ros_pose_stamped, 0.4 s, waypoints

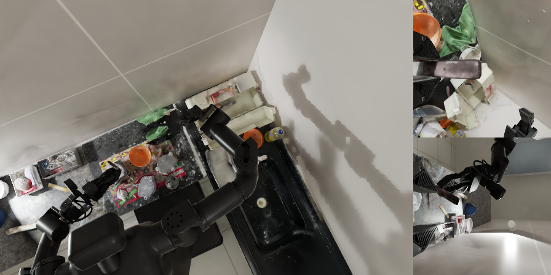R 380 -193 375, -2 98 -21, 100 2 0, 45. L 314 18 257, 38 -84 -38, -68 -53 51, 25. Camera 134 -370 1490, 13 -5 -99, -39 -92 0
right_pose: {position: {x: 0.3796, y: -0.1933, z: 0.3751}, orientation: {x: -0.545, y: -0.556, z: -0.439, w: 0.449}}
right_gripper: {position: 0.0446}
left_pose: {position: {x: 0.3138, y: 0.0178, z: 0.2574}, orientation: {x: 0.798, y: -0.232, z: 0.361, w: 0.423}}
left_gripper: {position: 0.0248}

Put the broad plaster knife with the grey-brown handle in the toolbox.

right_pose: {position: {x: 0.3795, y: -0.1935, z: 0.3749}, orientation: {x: -0.545, y: -0.556, z: -0.439, w: 0.448}}
right_gripper: {position: 0.0450}
left_pose: {position: {x: 0.3535, y: -0.0645, z: 0.2960}, orientation: {x: 0.678, y: -0.427, z: 0.414, w: 0.431}}
left_gripper: {position: 0.0000}
